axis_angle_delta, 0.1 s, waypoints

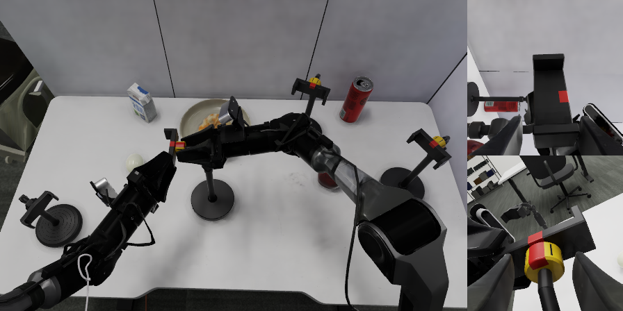R 344 109 266, -8 98 -17, 88 -1 -47, 41. L 308 143 265, 88 -47 1, -1 0 100, 40. Camera -9 -4 846, 51 2 -86, 4 -100 -1

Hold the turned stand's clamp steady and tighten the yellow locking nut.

right position: 0.2 -2.2 0.4; rotation: 0.25 -0.65 0.72 1.0; gripper: 4.6
left position: -0.8 0.5 0.2; rotation: -0.35 -0.88 -0.31 0.3; gripper: 5.9
